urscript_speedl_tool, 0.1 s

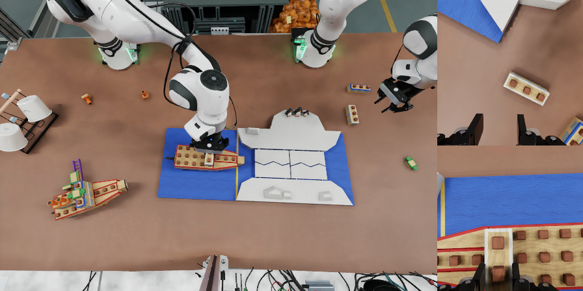R -48 786 250, -7 97 -24, -100 -6 8, 31. L 646 762 434, 1 100 0, -42 0 91, 41. Camera 936, -2 94 33, 100 2 0

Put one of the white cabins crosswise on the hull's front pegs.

speedl(in_tool([0.004, 0.003, 0.003, 0.00, 0.00, 0.00]), a=5) # right
rq_move(255) # right
speedl(in_tool([0.000, 0.000, 0.000, 0.00, 0.00, 0.00]), a=5) # left
rq_move(137) # left
